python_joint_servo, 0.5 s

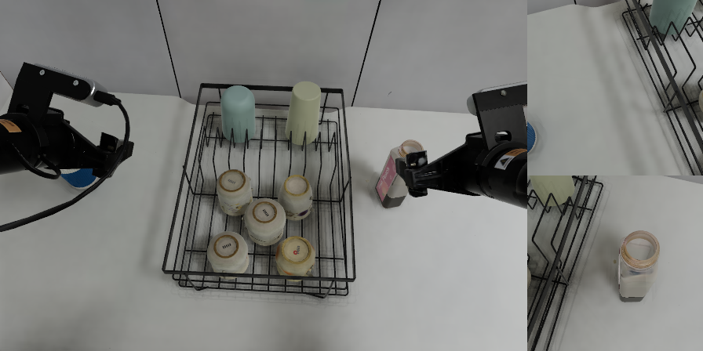R joints 7 68 -49 9 32 -16, 330 -246 249, 66 18 -73, 26 -96 0, 99. L joints -5 68 -47 -19 30 24, 330 233 254, 67 -22 -71, -31 -95 0, 99. Camera 2 -28 686, 55 4 -84, 7 -100 0
right.servo_j([0.115, 1.181, -0.854, 0.160, 0.560, -0.286])
right.gripper.move(0.099)
left.servo_j([-0.093, 1.183, -0.827, -0.336, 0.531, 0.418])
left.gripper.move(0.099)

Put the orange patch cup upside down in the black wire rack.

right.servo_j([0.115, 1.170, -0.852, 0.165, 0.548, -0.288])
right.gripper.move(0.100)
